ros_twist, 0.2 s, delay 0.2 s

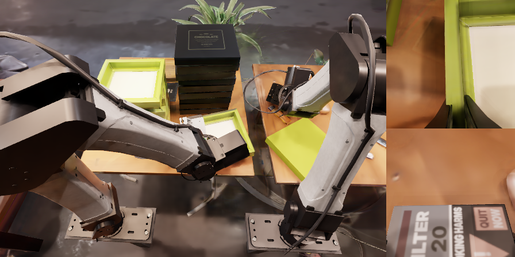R 463 -313 15, 74 -33 -59, -40 -91 0, 87. L 213 19 37, 66 10 -74, 24 -97 8, 11. Camera -85 8 559, 58 4 -82, 5 -100 -1

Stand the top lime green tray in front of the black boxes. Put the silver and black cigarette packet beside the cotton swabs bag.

right_twist: {linear: {x: 0.000, y: 0.000, z: 0.000}, angular: {x: 0.00, y: 0.00, z: 0.00}}
right_gripper: {position: 0.084}
left_twist: {linear: {x: -0.004, y: 0.022, z: -0.017}, angular: {x: 0.10, y: 0.04, z: 0.02}}
left_gripper: {position: 0.009}
